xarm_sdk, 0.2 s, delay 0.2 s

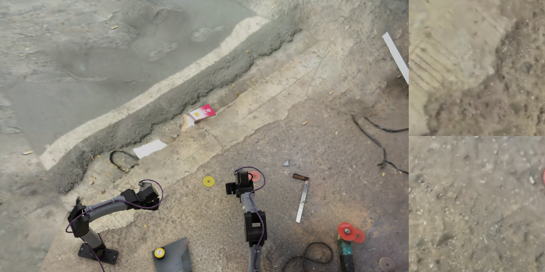R 514 -225 75, 59 22 -78, 37 -93 2, 93. L 269 214 156, 51 6 -86, 9 -100 -1, 92. Camera -558 -292 1995, 57 14 -81, 24 -97 0
right.set_servo_cartesian([514.1, -224.7, 74.7, 178.5, -38.7, 22.9])
right.set_gripper_position(846)
left.set_servo_cartesian([269.0, 214.4, 156.0, -179.4, -30.6, 5.1])
left.set_gripper_position(841)

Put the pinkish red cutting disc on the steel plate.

right.set_servo_cartesian([562.2, -261.8, 68.0, 178.9, -37.3, 15.1])
right.set_gripper_position(850)
left.set_servo_cartesian([268.9, 214.6, 155.8, -179.4, -30.6, 5.0])
left.set_gripper_position(849)
